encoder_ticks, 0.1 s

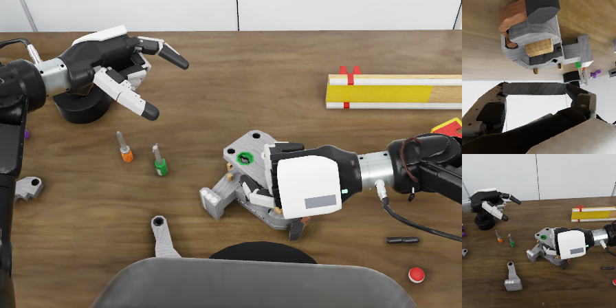R joints -53 -36 73 11 -101 -6 -47, 445 -18 87, 65 49 -57, -53 84 12, 78, tips -5 89 187, -4 186 182, -14 122 115, -33 124 111, -52 127 109. L joints -36 24 0 30 1 15 -59, 533 129 181, -37 -89 -26, 93 -34 -15, 90, tips 9 84 185, 8 193 179, 17 123 114, 36 124 110, 55 127 108. Camera -5 -6 864, 52 5 -85, 0 -100 -6
1450,1633,2880,2177,902,1982,1508,78,-5,89,187,-4,186,182,-14,122,115,-33,124,111,-52,127,109,1639,2316,2045,2391,2054,2223,1377,90,9,84,185,8,193,179,17,123,114,36,124,110,55,127,108

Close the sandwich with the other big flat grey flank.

1443,1633,2899,2186,849,2018,1468,58,-5,89,187,-4,187,182,-14,122,115,-33,124,111,-52,127,109,1639,2316,2045,2391,2054,2223,1377,96,9,84,185,8,192,179,17,123,114,36,124,110,55,127,108
